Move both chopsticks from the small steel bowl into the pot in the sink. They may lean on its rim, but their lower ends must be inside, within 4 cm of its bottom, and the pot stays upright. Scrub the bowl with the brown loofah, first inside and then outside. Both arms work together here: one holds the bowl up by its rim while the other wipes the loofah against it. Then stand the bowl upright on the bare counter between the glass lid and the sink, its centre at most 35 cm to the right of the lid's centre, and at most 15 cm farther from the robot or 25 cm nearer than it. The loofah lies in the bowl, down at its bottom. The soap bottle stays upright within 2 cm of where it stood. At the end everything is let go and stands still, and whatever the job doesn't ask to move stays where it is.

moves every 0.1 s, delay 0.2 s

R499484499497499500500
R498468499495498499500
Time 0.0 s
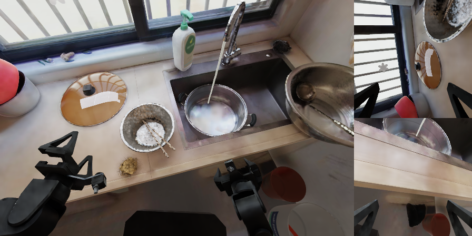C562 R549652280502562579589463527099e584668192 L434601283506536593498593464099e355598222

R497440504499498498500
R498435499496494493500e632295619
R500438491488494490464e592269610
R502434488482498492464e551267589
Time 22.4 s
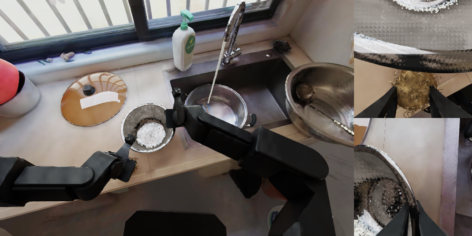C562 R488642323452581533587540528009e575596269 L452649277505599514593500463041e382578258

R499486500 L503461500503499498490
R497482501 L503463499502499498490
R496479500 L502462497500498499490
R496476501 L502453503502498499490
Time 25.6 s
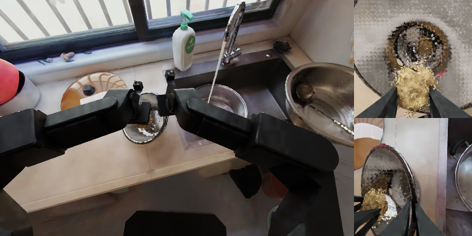C562 R486623326463584539592528528007e569581271 L466630315510599513599491490040e401568269

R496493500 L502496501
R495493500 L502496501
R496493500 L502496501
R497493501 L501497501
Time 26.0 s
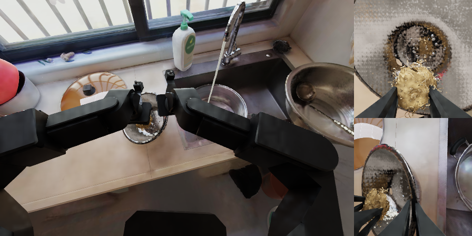C562 R486623326463585538592528527007e569581271 L466630316511599513599491490040e401568269

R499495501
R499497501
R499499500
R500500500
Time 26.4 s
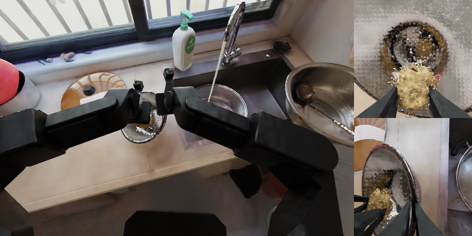C562 R485622326462584539592529528007e568580271 L467630316511598514599490491039e401568269

L500502500
L500504500
L501506500
L501508500
L501507500
L501506500
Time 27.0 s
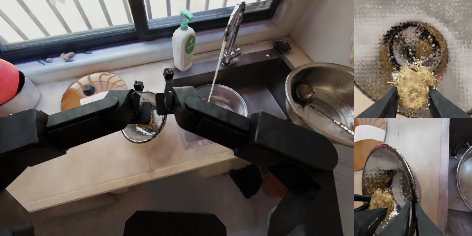C562 R485622326462584539592529528007e568580271 L467631316512598514599490491039e401569269

L501506500
L502506500
L502507500
L502506500
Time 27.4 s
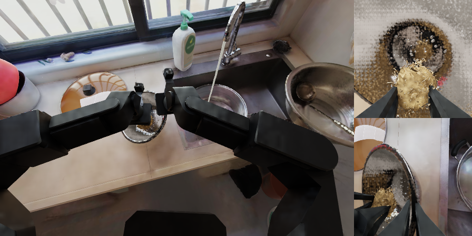C562 R485622326462584539592529528007e568580271 L467633316512598514599490491039e401570270

L502506500
L502506501
L502505500
L501502500
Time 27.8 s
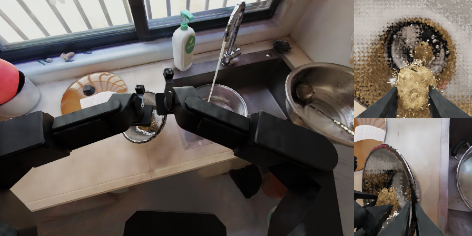C562 R485622326462584539592529528007e568580271 L467635316512598514599490491039e401572270

hold
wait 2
R505507503500501501493
R509514506499502503493
R514522507498503504493
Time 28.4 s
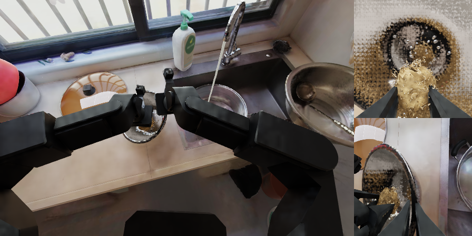C562 R485622326462584539592529528007e569581271 L467636316511598514599490491039e402572270

R520528510497505503493
R516519508497504502493
R515522507497504501493
R516524507497504501493
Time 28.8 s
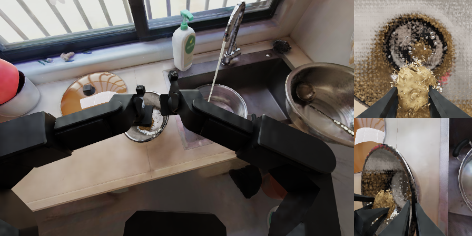C562 R487625328457581539590534527007e572586271 L467636316511598514599490491039e402572270

R518527507496505501493
R516525506496505499493
R514524505496504499493
R513523504497503499493
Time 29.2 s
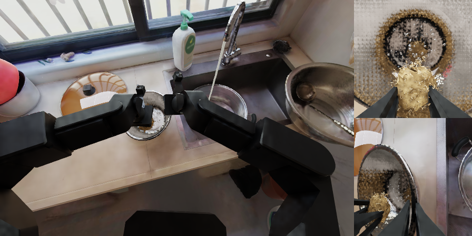C562 R489629330455580540589538524008e574589270 L467636316511598514599490491038e402572270

R514524504496503500493
R513524503496504500493
R513524503496504499492
R513524503497503499492
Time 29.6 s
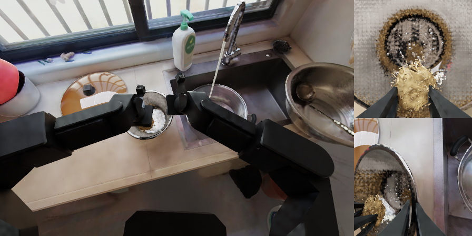C562 R491631331454579539589540522008e575592269 L467636316511598514599490491038e402572270

R511521502497503499492e503514498
R510519501497503498492
R509517501497502498492
R507515500498501498492
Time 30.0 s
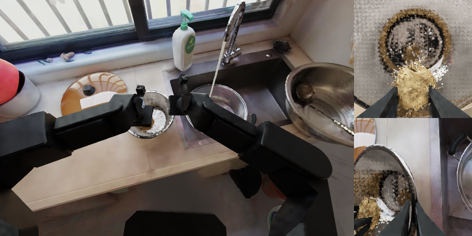C562 R492633332453579540588542521008e575594269 L467636316511598514599490491038e402572270

R507515500498502498492
R507515500498502497492
R507514499498501498492
R506513500
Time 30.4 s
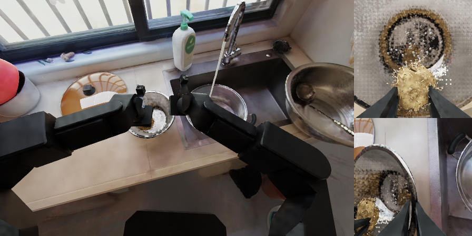C562 R492633332454579539589542520008e575595269 L467636316511598514599490491038e402572270

R506513500
R505512500
R505511499
R505511499
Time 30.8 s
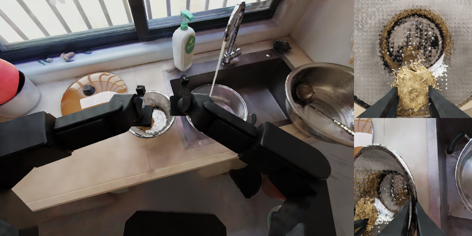C562 R493634332454579539589542520008e576595269 L467636316511598514599490491038e402572270

R505511499498501498536
R505511499498501498536
R503506500499500499529
R500494502501500500509
R500492503
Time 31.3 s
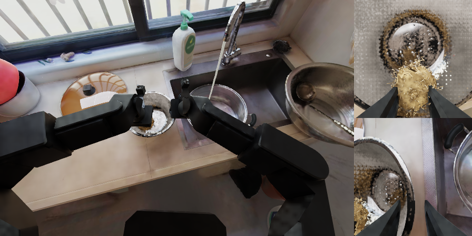C562 R494639331456582537590540518042e576596269 L467636316511598514599490491038e402572270

R499492502
R499494502
R496502505
R495507508
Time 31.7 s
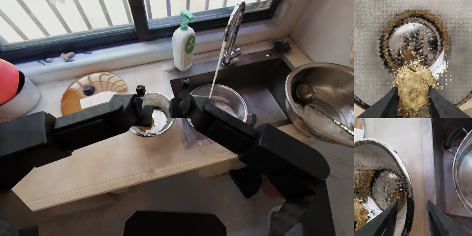C562 R494638331456581538590540518042e576596269 L467636316511598514599490491038e402572270

R493510508
R489508502
R487510498
R488512499499499500500
